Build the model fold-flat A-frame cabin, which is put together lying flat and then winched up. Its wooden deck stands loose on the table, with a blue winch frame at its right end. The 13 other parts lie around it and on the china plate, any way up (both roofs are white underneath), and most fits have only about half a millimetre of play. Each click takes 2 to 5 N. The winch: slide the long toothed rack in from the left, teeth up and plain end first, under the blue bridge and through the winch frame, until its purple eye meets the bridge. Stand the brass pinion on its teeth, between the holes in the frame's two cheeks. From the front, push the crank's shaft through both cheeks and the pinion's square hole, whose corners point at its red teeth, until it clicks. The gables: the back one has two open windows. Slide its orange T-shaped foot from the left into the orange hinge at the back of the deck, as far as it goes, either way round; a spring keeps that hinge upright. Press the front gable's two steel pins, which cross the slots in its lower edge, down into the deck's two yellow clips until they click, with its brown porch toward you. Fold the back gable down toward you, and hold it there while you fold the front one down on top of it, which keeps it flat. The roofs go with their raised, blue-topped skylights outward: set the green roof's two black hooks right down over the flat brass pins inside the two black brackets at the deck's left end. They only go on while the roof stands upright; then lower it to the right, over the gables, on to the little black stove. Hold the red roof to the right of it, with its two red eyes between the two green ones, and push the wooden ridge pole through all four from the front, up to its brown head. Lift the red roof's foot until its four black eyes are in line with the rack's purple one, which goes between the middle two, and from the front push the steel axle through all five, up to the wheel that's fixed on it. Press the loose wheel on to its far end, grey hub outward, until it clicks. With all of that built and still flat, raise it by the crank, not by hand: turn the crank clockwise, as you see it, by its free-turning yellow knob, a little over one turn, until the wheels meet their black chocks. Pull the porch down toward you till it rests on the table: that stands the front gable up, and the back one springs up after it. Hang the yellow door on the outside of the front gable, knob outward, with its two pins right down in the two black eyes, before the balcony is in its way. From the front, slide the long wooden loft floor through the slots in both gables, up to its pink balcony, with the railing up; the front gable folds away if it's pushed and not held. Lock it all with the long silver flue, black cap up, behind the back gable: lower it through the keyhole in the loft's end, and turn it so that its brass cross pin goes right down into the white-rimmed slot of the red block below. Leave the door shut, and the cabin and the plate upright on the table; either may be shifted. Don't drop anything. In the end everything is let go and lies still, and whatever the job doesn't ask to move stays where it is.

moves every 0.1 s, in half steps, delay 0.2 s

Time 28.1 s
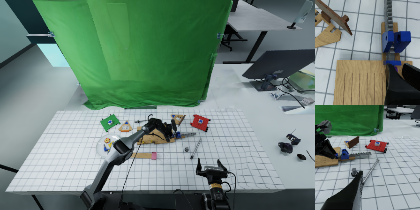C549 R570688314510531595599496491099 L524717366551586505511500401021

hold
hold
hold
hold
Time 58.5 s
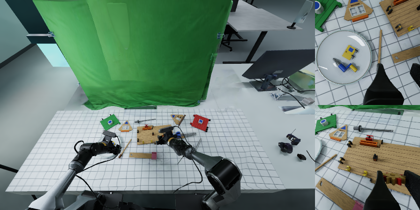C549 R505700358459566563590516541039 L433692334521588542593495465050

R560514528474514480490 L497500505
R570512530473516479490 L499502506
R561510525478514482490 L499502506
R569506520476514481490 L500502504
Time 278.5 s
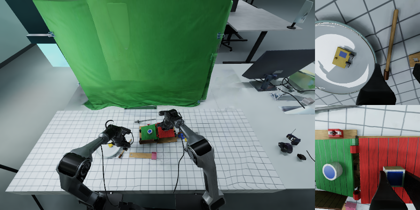C549 R513706374490598517599507513030 L438712342500600498591499459060

R503506499
R503506499
R502506501
hold
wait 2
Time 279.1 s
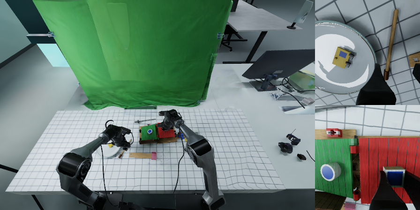C549 R513707374491598517599507513030 L438712342500600498591499459060

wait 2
R498502499
R496506498500502500490
R496510498
R496512498
R496512498
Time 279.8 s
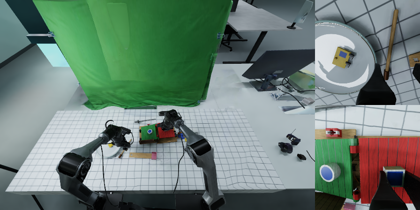C549 R513707374491598517599507514030 L438712342500600498591499459060

R497510496
R497506496
R499504497
hold
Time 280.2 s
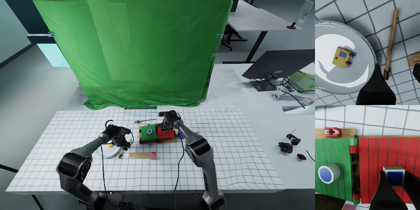C549 R512709374491598517599507514030 L438712342500600498591499459060

hold
L500518500500500500465
L500532500500502500465
L500540500500502500479
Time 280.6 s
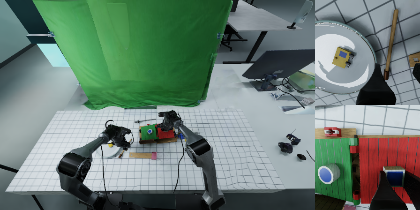C549 R512709374491598517599507513030 L438713342500600499591499459052

L499536502
L500534500
L500530500
L498530499
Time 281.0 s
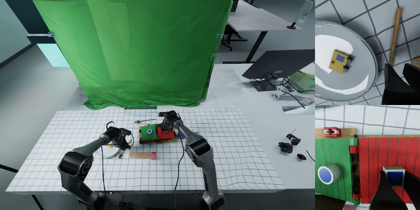C549 R512709374491598517599507513030 L438717342500600500591499458025

L498526499
L498524499
L498524499
L499526497
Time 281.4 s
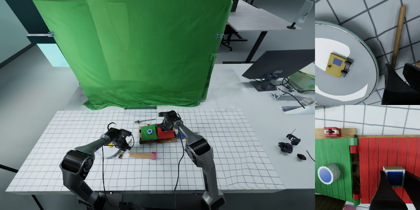C549 R512709374491598517599507513030 L438720342501600500591499458025

L499522497
L499516497
L498512499
L499510497
